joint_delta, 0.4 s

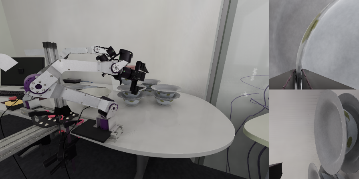R joints -25 31 25 -13 1 90, 242 -405 231, 85 -40 -35, -32 14 -94, 89. L joints -51 133 136 -60 9 -78, 337 -167 212, 23 -51 -83, 35 -75 56, 5. Camera -372 -583 348, 90 36 -27, 37 -93 0

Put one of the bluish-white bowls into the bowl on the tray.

L543370291590484479495
